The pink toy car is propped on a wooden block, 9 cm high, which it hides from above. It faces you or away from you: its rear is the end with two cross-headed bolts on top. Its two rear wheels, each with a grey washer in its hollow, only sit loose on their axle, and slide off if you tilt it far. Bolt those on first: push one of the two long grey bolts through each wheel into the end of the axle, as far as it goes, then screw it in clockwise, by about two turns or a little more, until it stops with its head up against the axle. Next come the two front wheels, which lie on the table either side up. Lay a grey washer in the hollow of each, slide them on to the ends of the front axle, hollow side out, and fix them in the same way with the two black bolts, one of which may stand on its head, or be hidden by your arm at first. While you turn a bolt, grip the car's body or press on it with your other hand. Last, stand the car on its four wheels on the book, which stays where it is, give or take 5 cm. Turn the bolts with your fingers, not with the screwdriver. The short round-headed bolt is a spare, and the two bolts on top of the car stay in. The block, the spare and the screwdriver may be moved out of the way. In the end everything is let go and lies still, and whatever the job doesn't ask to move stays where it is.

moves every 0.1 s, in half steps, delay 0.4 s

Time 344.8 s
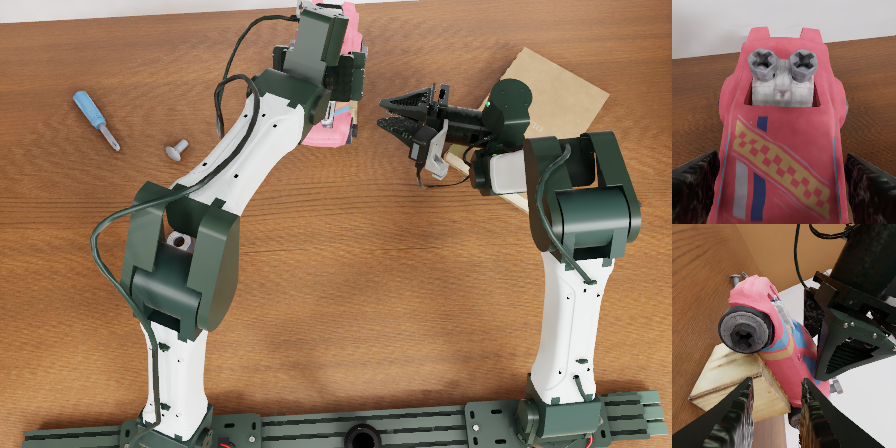C571 R514692362402500521508409541034 L493687381509570571599499488086

L501516497
L501516497
L501516497
L501516497
L501516497
R501480502493504500500 L501504497499502503506
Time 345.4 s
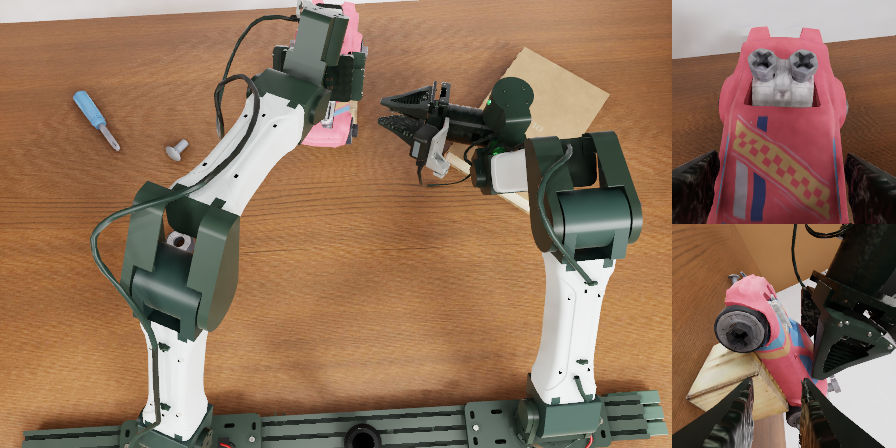C571 R514692363402500521508409542034 L493687381509570571599499488086

R502460503485508502500 L502494499501502502500
R503428501480514502507 L501492497501502502508
R503416498471518503507 L502492499
R504438495471518503500 L502490499
R507446489468520505500 L502490499501502502514
R508456482458522503500 L502490499
R506468483464520502500 L500486500
R510454478470522504508 L500480504505502501500
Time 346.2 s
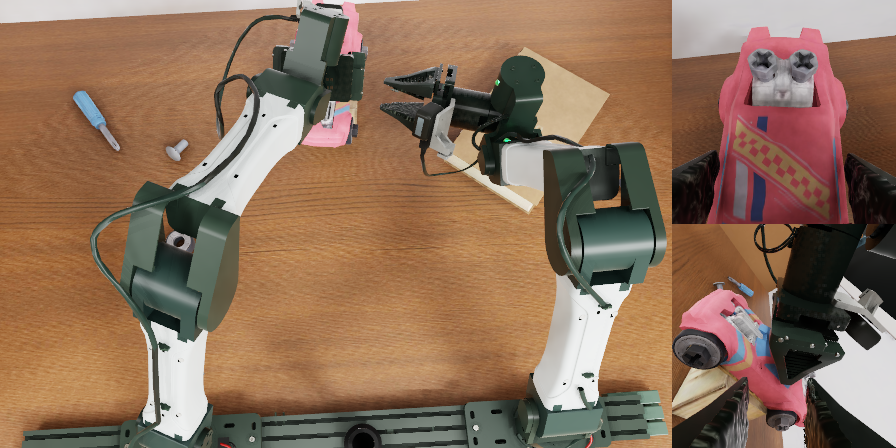C571 R515678363403502525511415551040 L493687381509570571599499488086

R511458471463522503508 L500478504507502500500
R507478473467518503500 L499478503505500501500
R509472467468520505500 L499474503507500500500
R512480456459522505500 L499468503509502499500
R507492464467518503500 L501468502507502500500
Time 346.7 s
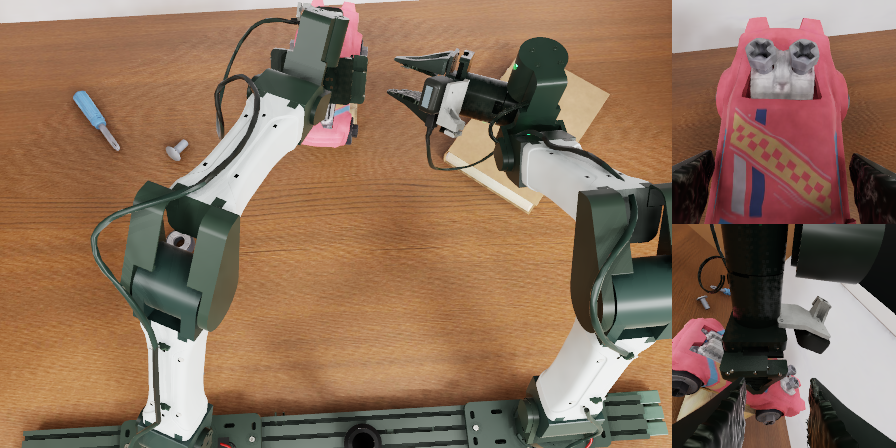C571 R517665360407507536520428566045 L493689380509571570599499488093

R505484465470520504507 L501458502509502499500
R506496462461524504507 L501448502511502498500
R504502467455528505507 L501428502514502496500
R500498479456530507500 L500408500519502496500
R493510500453532506506 L499380498524500493500
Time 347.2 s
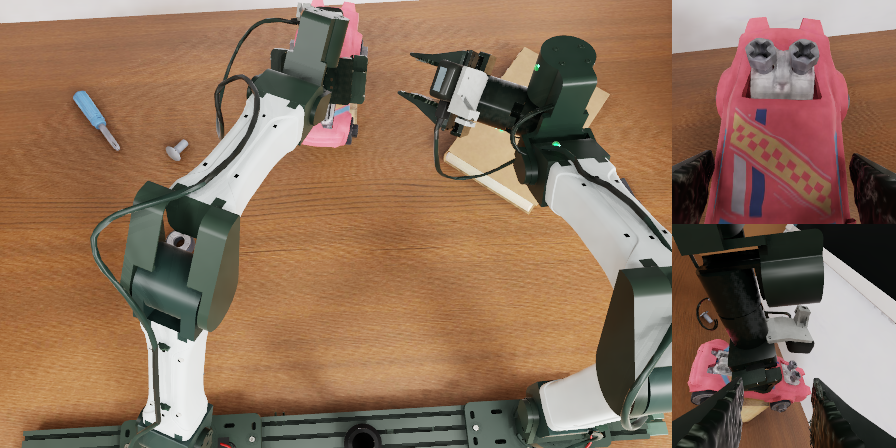C571 R520653353412513546531443576050 L493689380509571570599499488093

R488512516455534505505 L497354499530500492500
R491504524471526503506 L500356504532500491500
R491492528476528502500 L499350505533500490500
R486496529470532504500 L497356502532500491500
R480496530467534503500 L470376492523504503500
